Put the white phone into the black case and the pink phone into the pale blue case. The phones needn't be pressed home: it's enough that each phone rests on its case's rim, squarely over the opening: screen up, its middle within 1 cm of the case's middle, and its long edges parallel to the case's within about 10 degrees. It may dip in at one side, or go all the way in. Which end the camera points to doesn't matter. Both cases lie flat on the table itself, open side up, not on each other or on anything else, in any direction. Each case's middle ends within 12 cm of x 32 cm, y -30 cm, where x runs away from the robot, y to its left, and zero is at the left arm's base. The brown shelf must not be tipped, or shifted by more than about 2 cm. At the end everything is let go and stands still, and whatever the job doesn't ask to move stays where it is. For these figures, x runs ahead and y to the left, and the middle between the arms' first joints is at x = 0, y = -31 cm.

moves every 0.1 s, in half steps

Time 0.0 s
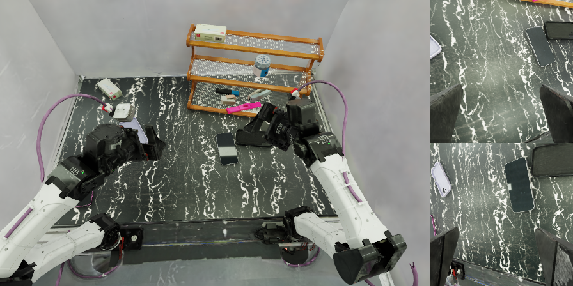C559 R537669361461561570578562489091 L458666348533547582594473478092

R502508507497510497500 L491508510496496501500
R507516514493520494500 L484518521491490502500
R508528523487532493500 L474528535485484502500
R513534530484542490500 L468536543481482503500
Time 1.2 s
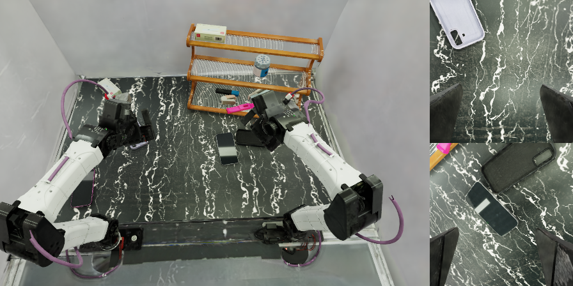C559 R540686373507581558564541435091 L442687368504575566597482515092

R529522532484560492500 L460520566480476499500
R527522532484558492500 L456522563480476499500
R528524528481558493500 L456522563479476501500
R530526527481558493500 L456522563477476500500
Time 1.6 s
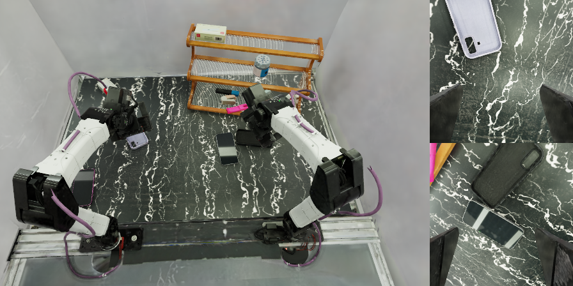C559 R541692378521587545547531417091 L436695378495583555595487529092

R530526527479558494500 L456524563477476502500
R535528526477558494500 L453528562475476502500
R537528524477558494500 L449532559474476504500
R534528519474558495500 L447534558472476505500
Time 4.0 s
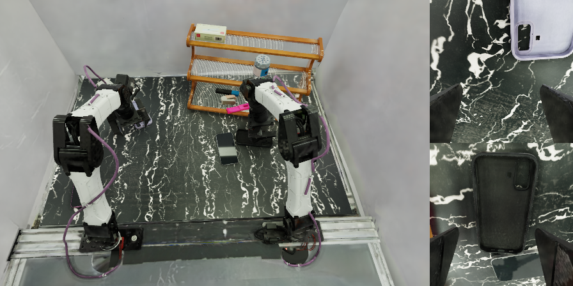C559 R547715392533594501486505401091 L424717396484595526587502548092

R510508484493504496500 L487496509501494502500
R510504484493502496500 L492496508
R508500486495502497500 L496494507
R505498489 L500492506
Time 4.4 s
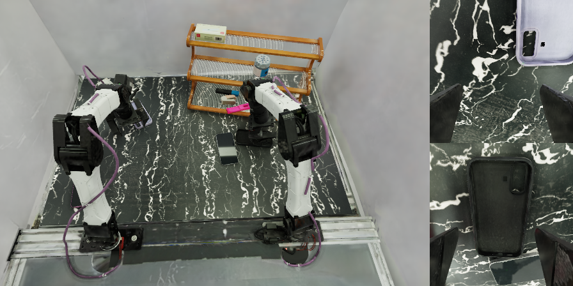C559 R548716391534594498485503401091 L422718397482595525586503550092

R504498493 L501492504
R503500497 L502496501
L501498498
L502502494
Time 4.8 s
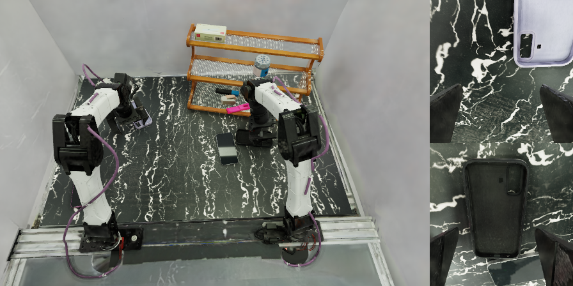C559 R548716390535594497484502401091 L422717397482595527586502551092

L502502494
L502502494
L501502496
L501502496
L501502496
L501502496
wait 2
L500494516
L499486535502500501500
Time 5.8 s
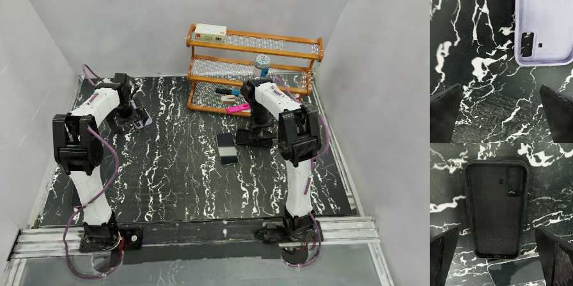C559 R548716390535594497484502401091 L422716398482595526586502551092

L498476564
L496472579506500502500
L495472581
L493484573501498504500
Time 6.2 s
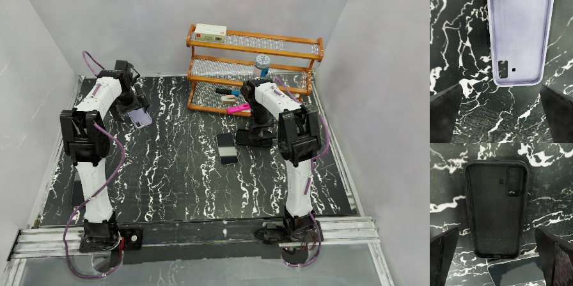C559 R548716390535594497484502401091 L423712410482594530586500551092

L490494560
L490504545497498505500
L491506533495500505500
L491504525
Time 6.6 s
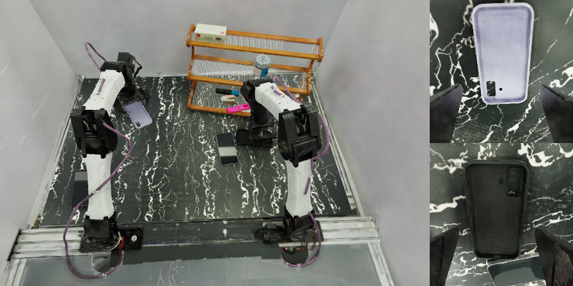C559 R548716390535594497484502401091 L423712421481593531586501551092

L492500516
L492508506
L493514496
L494516500499500502500
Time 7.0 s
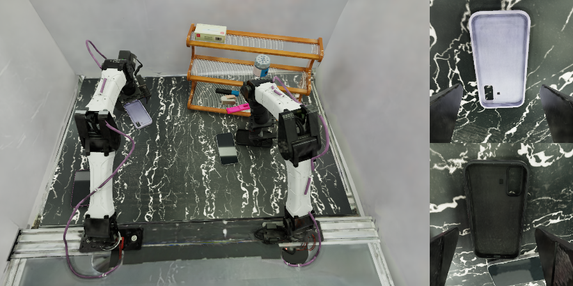C559 R548716390535594497484502401091 L422712423481593530586501551092

L493522504
L493528504
L494526509
L493518511
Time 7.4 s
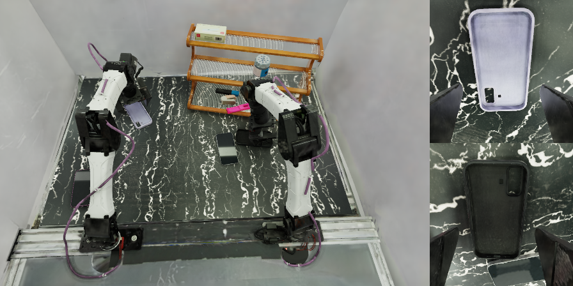C559 R548716390535594497484502401091 L422715422480594529586502551092

L493512511
L494510509
L494510507
L494508507
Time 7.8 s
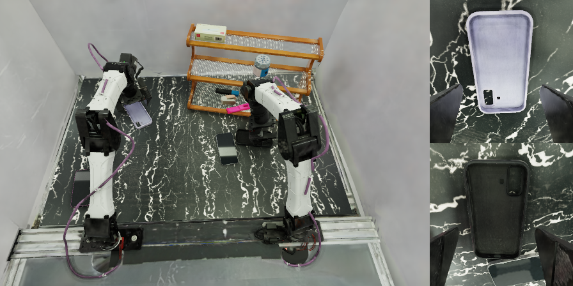C559 R548716390535594497484503401091 L422716423480594529586502551092

L492508506
L495508505
L495506503
L497500503
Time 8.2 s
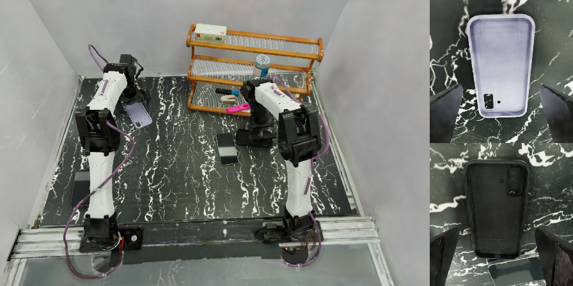C559 R548716390535594497484503401091 L422717423480593530585502552092

hold
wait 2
R500508500 L500504500
R500516500 L500510500500498500500
R501522502 L500518500
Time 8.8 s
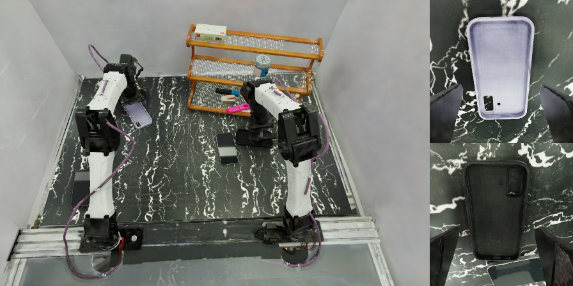C559 R548717390535594497484502401091 L422718424480593530586502552092

R501526504 L501522498
R500526506 L501524498
R501528504 L500522500
R501528504 L501520502
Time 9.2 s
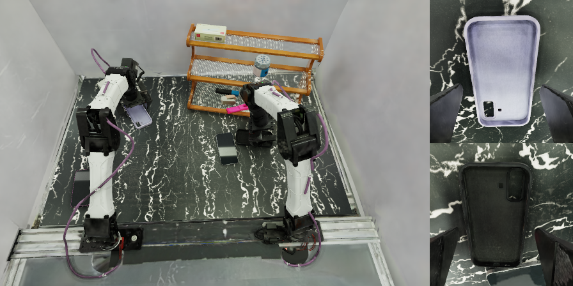C559 R548721390535594497484502401091 L421722423479593529586503552092

R501526504 L501516502
R500522506 L501514502
R501522504 L501514502
R501516504 L501506502
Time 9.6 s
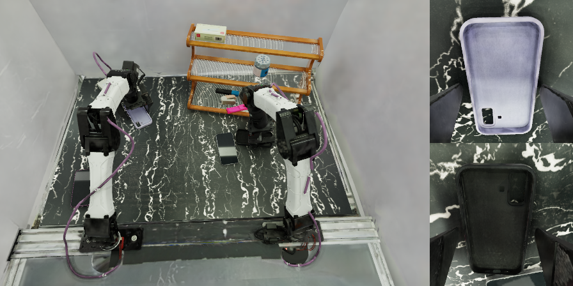C559 R548724390535594497484503401091 L421725423479593529586503552092

R501510502
R501506502
R502504501
R502504501 L501496498
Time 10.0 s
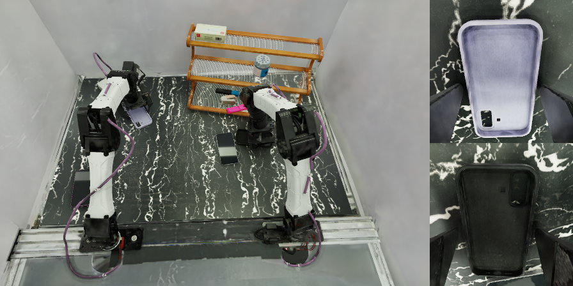C559 R548724390535594497484503401091 L421725423479593530586503552092

R502504501 L501496498
L501496498
L501496498
R502502501500498500460 L501496498500498500460
R502500501500498500460 L501496498500498500460
R502500501500500500460 L499496498500498500460
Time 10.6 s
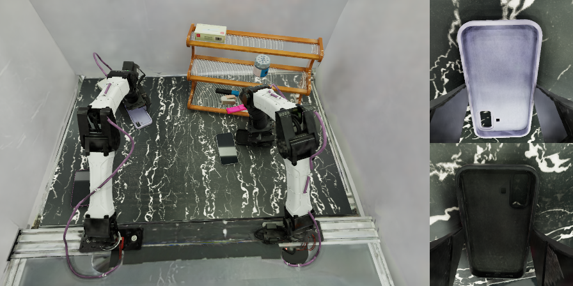C559 R548725390535594497485503401075 L422725424479593530585502552075

R502498499498500499460 L499496498500498500460
R501498498498500499460 L499496496500498500460
R502498499498500499460 L499496496500500500460
R501486498 L501484498
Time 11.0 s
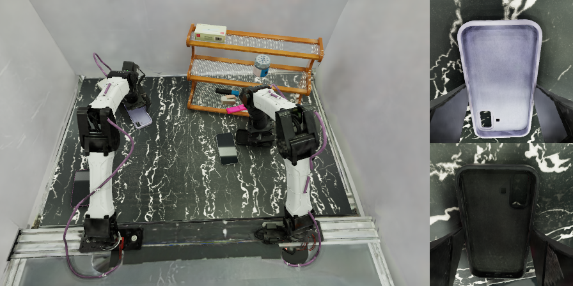C559 R548725390535594497485503401075 L421725424479593530585502553075

R501476498 L501474498
R500456500 L501454498
R500438500 L501436498
R499428504 L501424504
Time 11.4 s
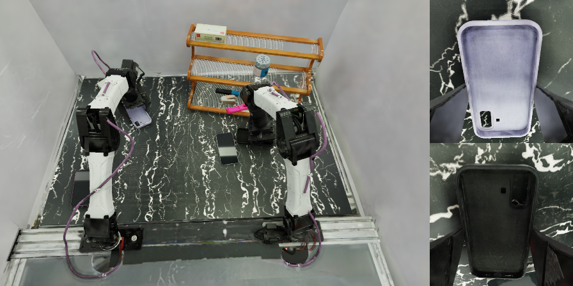C559 R548723390535593496484502401075 L421723422479594528585503553075

R498428499 L502428507
R499442496 L501454502
R499454496 L501476498
R499464498 L501496498
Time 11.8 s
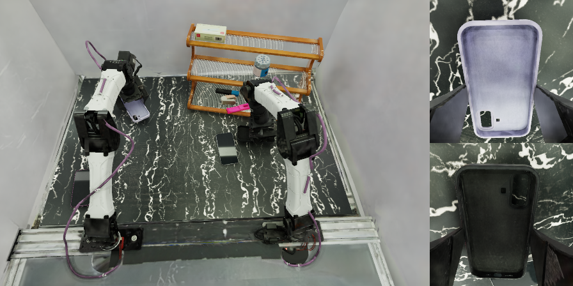C559 R549718390536593494484500401075 L421713423479593531585502553075

R498466501
R497470505507498504490 L501502504
R497474505507498504490 L502502509
R497482503506500502490 L502502509
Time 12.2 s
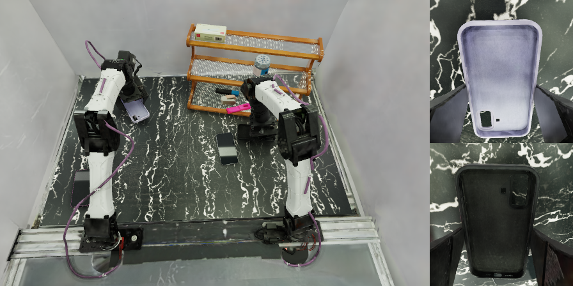C559 R548714390535593496485502401075 L421712423479593530585502553075

R498492501 L502506507
L502512501
R498506501 L501510498
R498506501 L502506501
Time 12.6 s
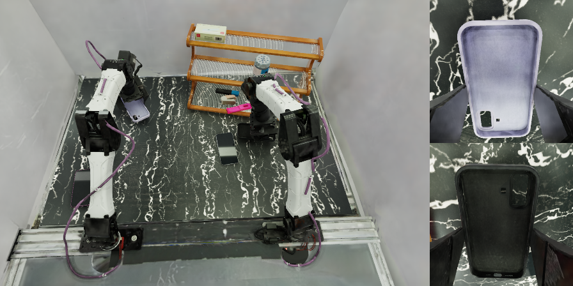C559 R548713390535594497485502401075 L421713423479593530585502553075

R498506501
R498506501
R498506501
R499504502 L502496501
R499504502
R499504502
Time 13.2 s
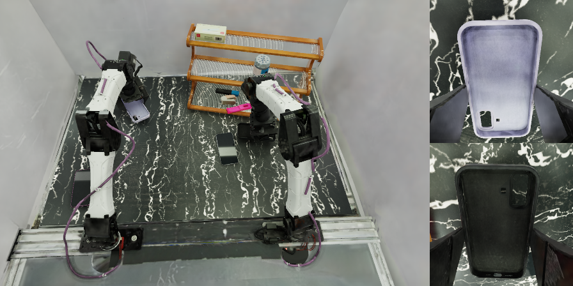C559 R548713390535594497485502401075 L421714423479593530585502553075

R499504502
R499504502
R499504502
R499504502
R500506500
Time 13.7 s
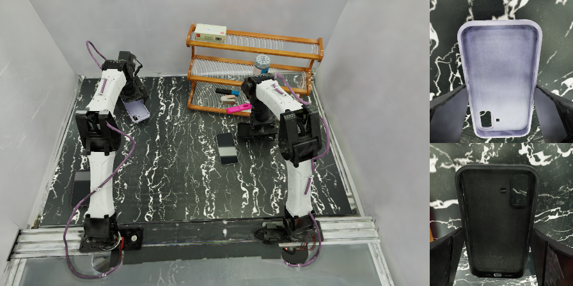C559 R548713390535594497484503401075 L421714423479593530585502553075

R500506500
R500506500
R500506500
hold
hold
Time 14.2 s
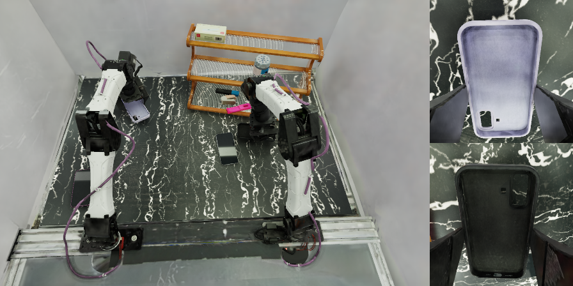C559 R548714390535594496484502401075 L421714423479593530585502553075

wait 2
R487498503500488500490 L518496478
R472498505499476502490 L535496455500498500490
R463496507500466500490 L550490435
R455496507502460501490 L563468442511494499490
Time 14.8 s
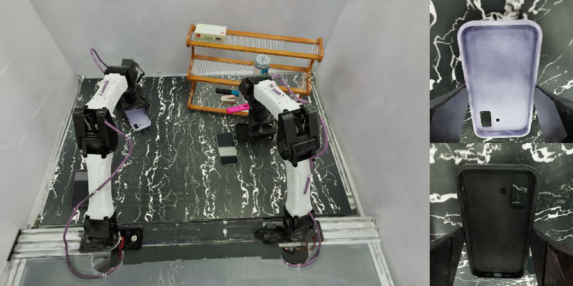C559 R546713391535594499492502400075 L424718414479595523585506552075

R455496507502460501490 L569458450516494500490
R467496508502468501490 L549466470516492500490
R470496511500468500490 L542478466514490502490
R468496512500466500490 L540488457510488503490
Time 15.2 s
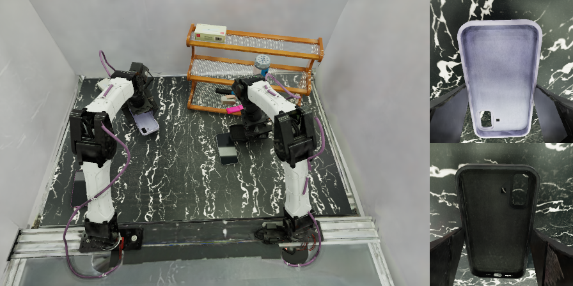C559 R540713391534594504506502400075 L434713406481594527585503552075

R460496512501462498490 L547494438505488503490
R465498507501468498490 L541486453507490504490
R465496507502466499490 L545480456510490503490
R465496507502466501490 L544482452510488503490
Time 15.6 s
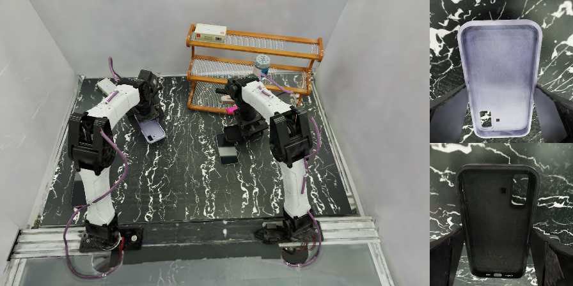C559 R535713392533594508519501402075 L440713398480594527585503553075

R462494511502462501490 L545488438505488503490
R466494512502468501490 L537490448505490503490
R464496511502466499490 L540490449505490503490
R462498511502464499490 L538492442505488503490
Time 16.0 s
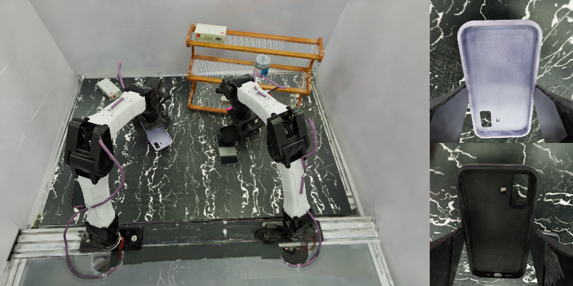C559 R531712392531594512532501405075 L448712389480594528584502554075

R458496510502462499490 L543494431503488505490
R464496511502468501490 L536492443503490503490
R463494513504466501490 L538490444503488503490
R463494513502466501490 L531494436503486505490
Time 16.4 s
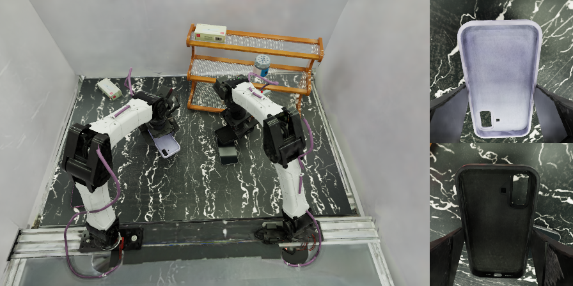C559 R525712393529594517547501412075 L457710380481593530583500555075

R458494512502462501490 L535498422500486508490
R462496511502466501490 L526498432498488508490
R461498508502466501490 L531496432498490508490
R461496508502464501490 L527498431498486508490
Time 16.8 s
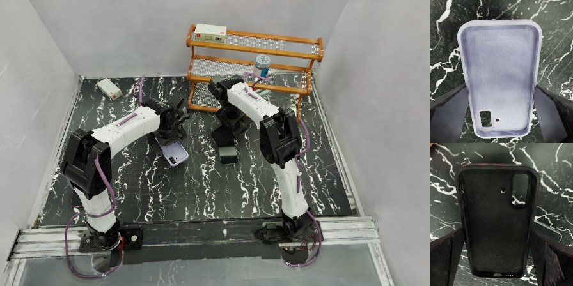C559 R520712393527594520559500419075 L465710371481593530583499556075

R455494513504462501490 L528500416497486510490
R460494510503468503490 L521500429497488510490
R454494511503464503490 L521512429500488508490
R451496512503460503490 L517526434499486510490
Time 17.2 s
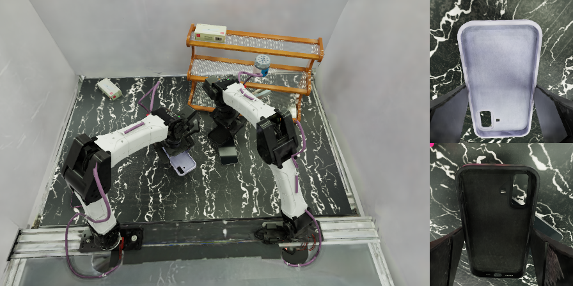C559 R516712394524594524570500428075 L472710361480594529582499558075

R449496513503458503490 L513532435499486510490
R437496512501452502490 L510548453499490510490
R431494511501446504490 L497566472500490508490
R422492513501440504490 L486564490502490509490
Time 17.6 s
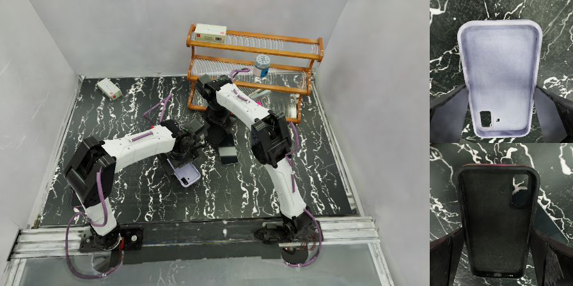C559 R508711395520594529583500444075 L475716353479594528581501559075

R422492506499436504490 L487558501502492507490
R419492508498436506490 L490546506504494507490
R420494506498434506490 L490544506502494509490
R422496504497434503490 L487540501501496511490
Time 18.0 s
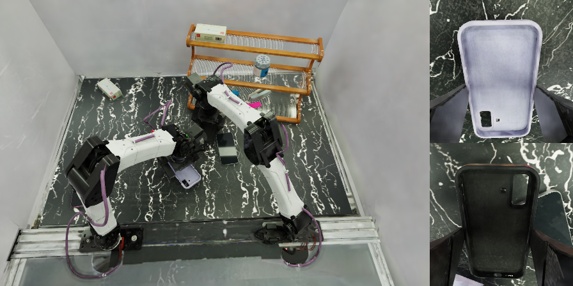C559 R499711397511594533594501465075 L475720354480594529580499560075

R423496500497434503490 L485536500499496510490
R425512501497434503490 L482530497499496512490
R429528494496436501490 L482526497499496512490
R448552493496450501490 L483524495499496512490
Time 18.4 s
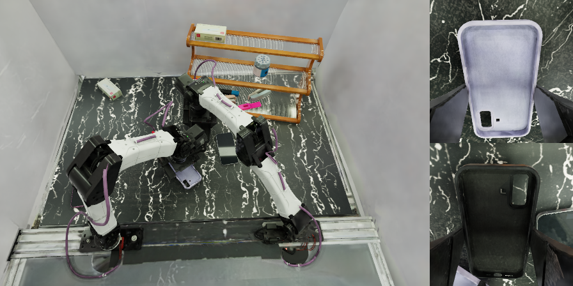C559 R489712398502594534600501492075 L476721354480593529580498560075

R459566498497464503490 L481524495499496512490
R471558501498476506490 L480522497497496512490
R476546504500484508490 L479522494497496512490
R473528507503488511490 L481520495497496512517
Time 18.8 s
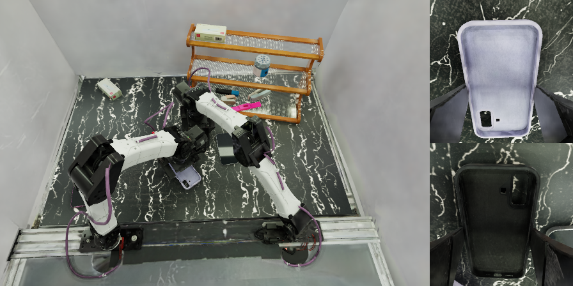C559 R487722396500595531600498504075 L475723354478593529580500561075

R475524508504492509490 L485514494497498510517
R478520505504492509490 L490504497498498506516
R480512505504494509490 L494500498
R481512503502494509490 L499480498
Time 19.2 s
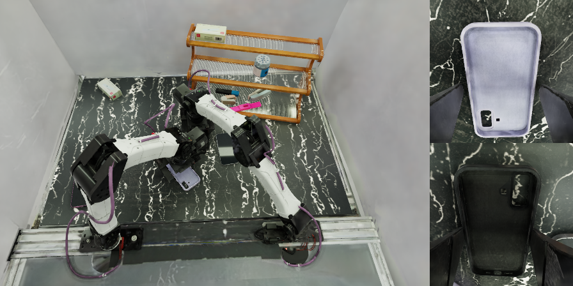C559 R487725397500595531600499505075 L474725355475592529579502562090

R481508503504494509490 L499462496
R481508503504494509490 L495432497
R481506503504494509490 L497404503
R481506503502494509490 L498398506503502495500
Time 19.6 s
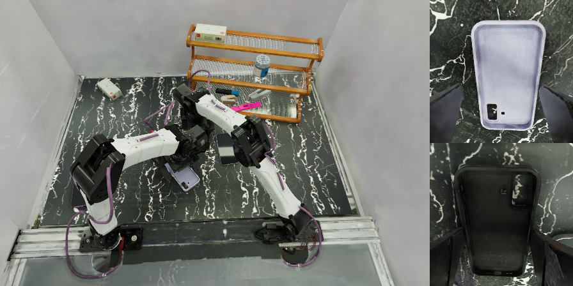C559 R487725397500595531600499505075 L472722353472592526578506562090

R481506503502494509490 L471410501506508493500
R481506503502494509490 L439432494503514495500
R481506503502494507490 L418450491501516496500
R482506504502494507517 L404468487499520498500
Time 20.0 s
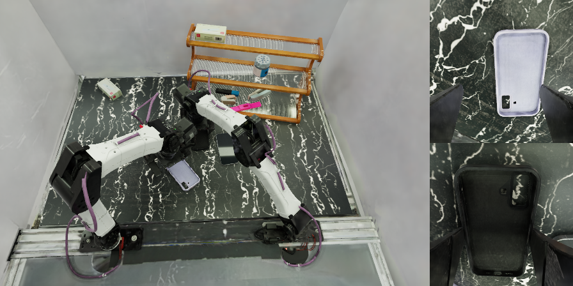C559 R487725397499595532600499506075 L464711353475592529580503560090

R482506504502496507516 L410480489497524497500
R482506504502496507516 L412488487497528495500
R486506498 L449490497500524492500
R493504494 L453490498501524490500
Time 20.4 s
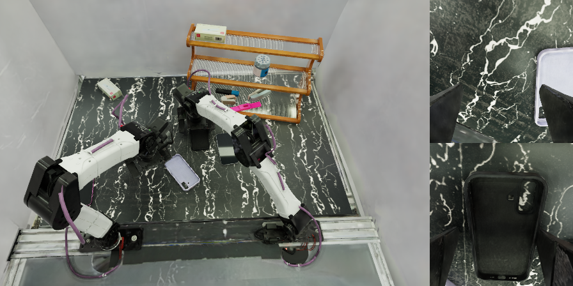C559 R485725398495594534600503507090 L449710349474592528583507555090

R498504493 L454488500501526488500
R500504492 L435492497501526490500
R500504492 L452490500503522490500
R500490492 L456488501505526489500
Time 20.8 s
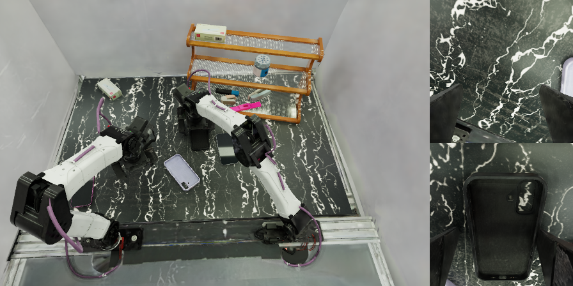C559 R484725398495594534600503507090 L438710347476593528586507550090

R500478492 L454492502503530488500
R500464492 L434494499503530488500
R500464492 L451490504504524491500
R505440495 L457488505506528491500
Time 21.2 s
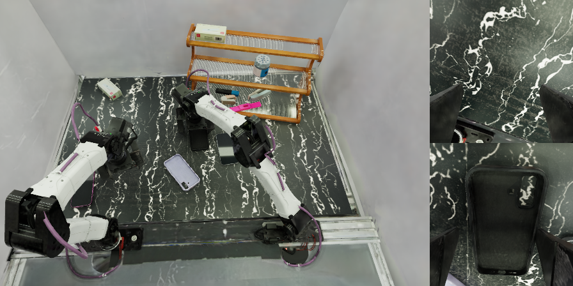C559 R484723396495595532600502508090 L427710345479594527589507545090

R513424499 L453490506504532491500
R521408499 L435494503505532489500
R520422501 L450492508506526491500
R547438488 L454492509508532492500
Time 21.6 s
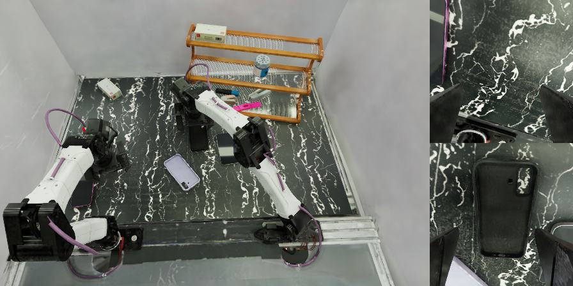C559 R484716396495595532600503509090 L416710343482595525591507540090

R572454471 L451492512510534492500
R591454460 L433492509511534490500
R561432489510500509500 L449490513512528493500
R551424509519502515500 L452488516512532493500
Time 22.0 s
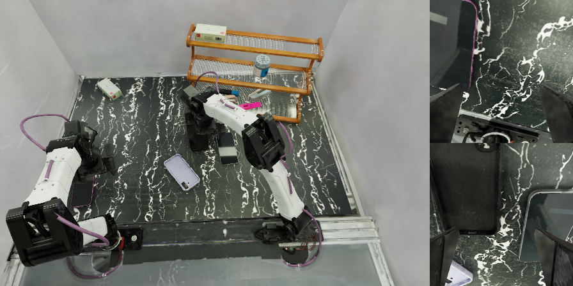C559 R495716386500597526600498509090 L405710340485596524594506534090

R553436510519500515500 L450488518512536493500
R574458486512500509500 L431488517512534493500
R560460493511500507500 L442488522514528495500
R551460503514502510500 L448486532518530496500
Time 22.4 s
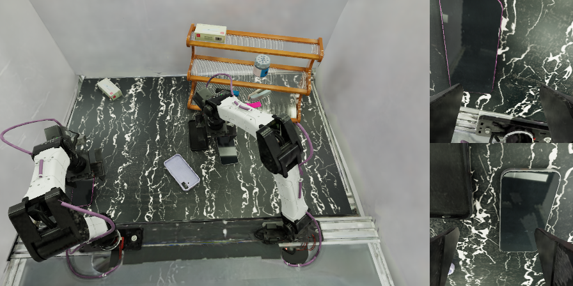C559 R505715381498596526600499510090 L397712336491597521596503527090

R542464507516500510500 L452484539521532499500
R546474500513500507500 L448484542523528500500
R545472504511502507500 L448484540523524500500
R534468511513502507500 L455482544523522500500
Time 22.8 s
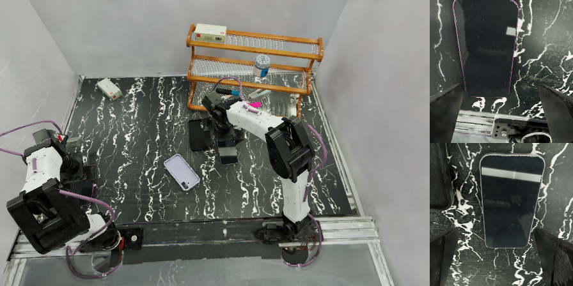C559 R512716378497596527599500510090 L391714334494598521598501520090

R523466514513502507500 L467478547522520502500
R514472516511502507500 L475482547522516502500
R508478519511502507500 L484486545522514502500
R507484520511502507500 L484490543522510502500
